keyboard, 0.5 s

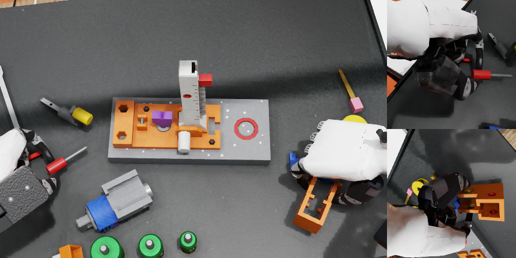R 173 731 215, -6 99 -16, -89 2 46, 34, tips 11 79 184, 0 129 183, -11 82 116, -28 85 117, -46 87 119. L -193 733 251, 52 83 17, 34 -2 -94, 15, tips 6 -86 182, -4 -119 178, -16 -83 118, -33 -83 117, -51 -87 118. Camera 769, 0 92 39, 100 0 0

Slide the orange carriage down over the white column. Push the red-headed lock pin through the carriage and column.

R> f1 x34 L> f1 x15
